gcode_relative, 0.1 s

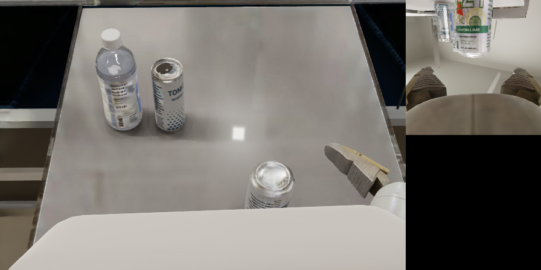R 415 -155 136, 46 89 1, -89 46 -1, 119. Camera -5 12 756, 64 -3 -77, -4 -100 0

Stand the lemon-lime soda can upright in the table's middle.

G91 G1 X0.3 Y-0.3 Z-0.8 A0.0 B0.0 C0.0 S120.2
